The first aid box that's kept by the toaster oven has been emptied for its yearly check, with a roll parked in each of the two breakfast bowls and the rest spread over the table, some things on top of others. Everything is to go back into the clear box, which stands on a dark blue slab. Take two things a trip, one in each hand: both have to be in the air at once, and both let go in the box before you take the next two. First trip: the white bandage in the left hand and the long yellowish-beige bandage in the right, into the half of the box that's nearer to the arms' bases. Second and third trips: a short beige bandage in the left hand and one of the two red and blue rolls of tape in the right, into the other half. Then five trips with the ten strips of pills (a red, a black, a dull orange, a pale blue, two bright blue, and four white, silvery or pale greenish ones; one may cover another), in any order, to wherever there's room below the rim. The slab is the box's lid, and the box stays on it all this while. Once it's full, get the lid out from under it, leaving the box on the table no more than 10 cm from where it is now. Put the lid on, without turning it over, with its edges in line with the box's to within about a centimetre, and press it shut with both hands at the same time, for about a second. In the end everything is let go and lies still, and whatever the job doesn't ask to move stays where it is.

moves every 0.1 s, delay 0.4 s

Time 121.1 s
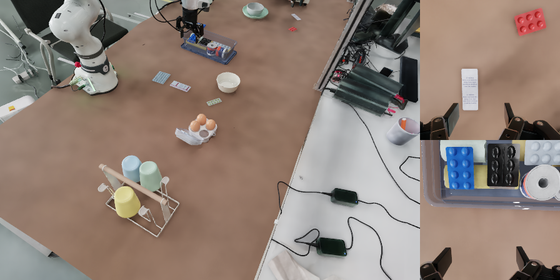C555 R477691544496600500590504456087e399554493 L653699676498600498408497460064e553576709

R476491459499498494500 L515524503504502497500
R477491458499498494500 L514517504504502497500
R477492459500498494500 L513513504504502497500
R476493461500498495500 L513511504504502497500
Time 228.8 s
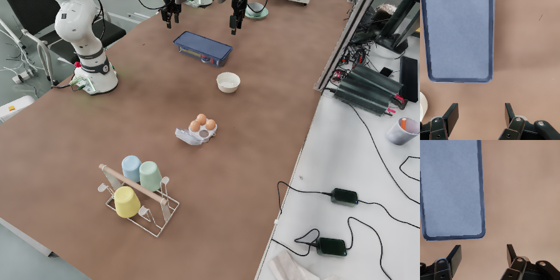C555 R456674553502600496451497413065e369549497 L539674546503600499545500589066e536587666

R500496505 L499497506
R501497503 L499499502
R502498502 L499501498
R501499501 L499502496
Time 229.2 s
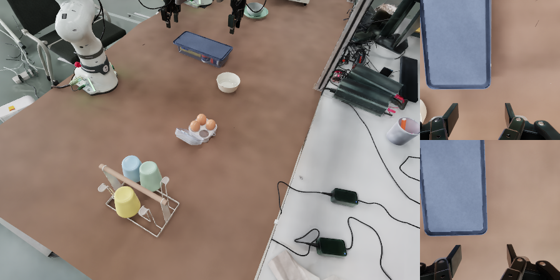C555 R456674555500600499452499412065e368549496 L537674548500600500547500588066e536586667

L500502495
L500501496
L501501496
L501501497
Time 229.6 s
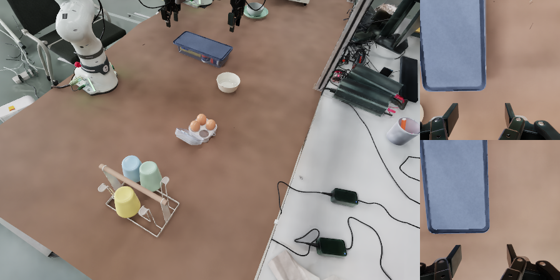C555 R456673556500600500453500412065e368549496 L537673551501600501547499588066e536584669

L501501498
L501502498
L501502498
L500502498
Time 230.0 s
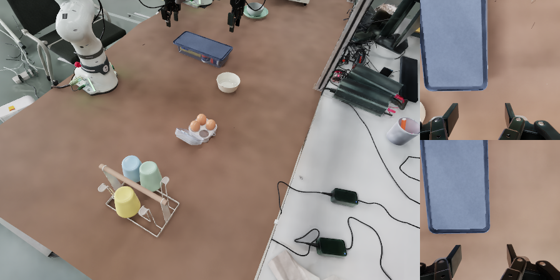C555 R456673556500600500453500412065e368549496 L537673550500600500547500588066e536584669

L500501498
L499501498
L499501498
L499501498
L499501498
L500500498
L500500498
L500499498
L500499498
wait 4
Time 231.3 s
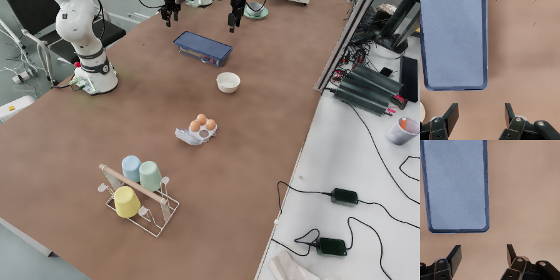C555 R456673556500600500453500412065e368549496 L537673550500600500547500588066e536584668

hold
hold
hold
hold
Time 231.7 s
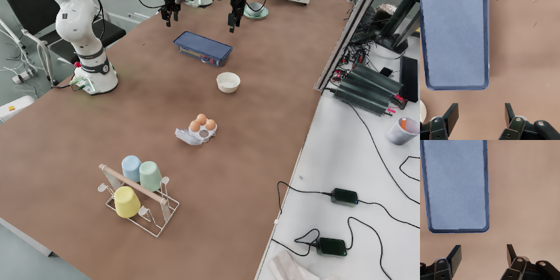C555 R456673556500600500453500412065e368549496 L537673549500600500547500588066e536584668

hold
hold
hold
hold
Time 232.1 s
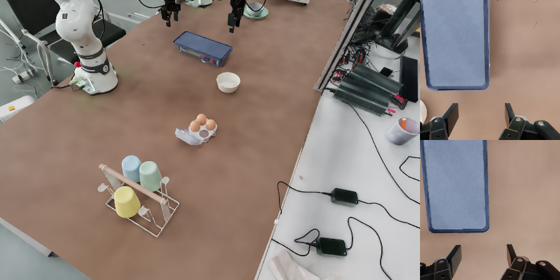C555 R456673556500600500453500412065e368549496 L536673549500600499547501588066e536584668

hold
hold
hold
hold
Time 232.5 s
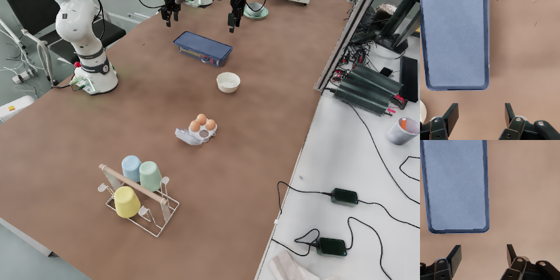C555 R456673555500600500452500412065e368549496 L536673549500600500547500588066e536584668

hold
hold
hold
hold
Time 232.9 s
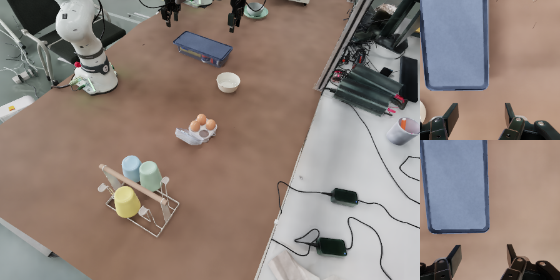C555 R456673556500600500453500412065e368549496 L536673549500600500547500588066e536584668

done
